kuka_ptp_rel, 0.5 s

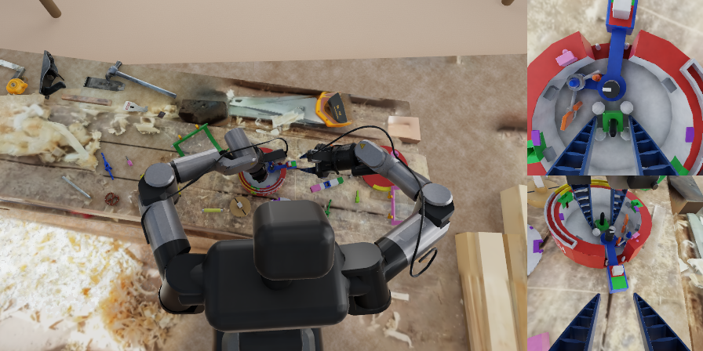R joints -55 -71 69 -87 46 -41 -5, 414 -144 52, 14 71 -68, 98 -3 17, 40. L joints -77 39 -75 -88 -101 -64 -83, 397 15 23, 8 -25 -97, -96 -29 0, 36. Camera -14 33 1271, 30 -2 -95, -5 -100 1

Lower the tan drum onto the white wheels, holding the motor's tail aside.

R: GRIP(40.4)
L: PTP_REL {A1 -0.73, A2 1.45, A3 0.63, A4 -1.76, A5 0.86, A6 -0.99, A7 -0.42}
L: GRIP(38.6)
